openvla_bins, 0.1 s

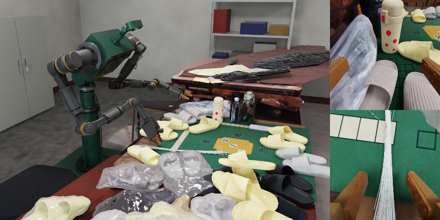R -29 187 1825, 50 84 21, -20 34 -92, 36. L 177 -98 2283, 89 43 -18, -33 32 -89, 72. Camera 853, 0 -94 -34

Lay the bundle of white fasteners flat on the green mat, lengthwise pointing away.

128 129 128 128 125 130 127 128 128 128 128 128 128 255
